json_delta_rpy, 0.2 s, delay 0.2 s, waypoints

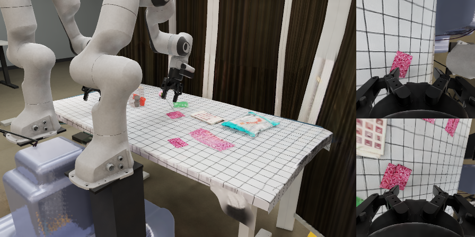R 492 -84 92, -40 0 -91, -91 0 40, 85. L 264 239 74, -41 0 -91, -91 0 41, 85. Camera -533 -980 524, 72 59 -37, 63 -77 0

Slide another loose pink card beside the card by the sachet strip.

{"right": {"position": {"x": -7.7, "y": -6.3, "z": -30.0}, "rotation": {"roll": -0.2, "pitch": 0.2, "yaw": -0.1}}, "left": {"position": {"x": -1.3, "y": -0.7, "z": -1.8}, "rotation": {"roll": -0.1, "pitch": 0.1, "yaw": 0.2}}}
